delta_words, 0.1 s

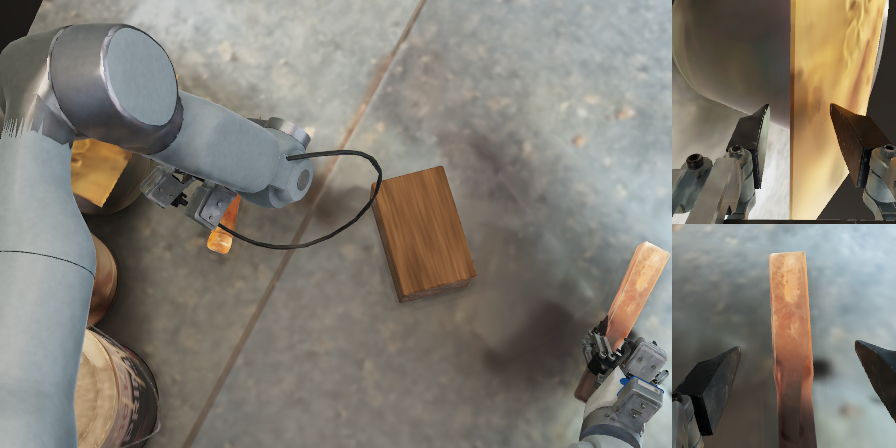R 435 1244 154, 38 64 66, 87 0 -49, 76. L -294 1145 417, -73 60 33, -54 -80 26, 40. Camera 1329, 0 97 25, 100 0 0

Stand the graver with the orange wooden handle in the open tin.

R right 0 tipaway 0 open 1 L right 5 up 5 near 3 tipaway 0 open 1
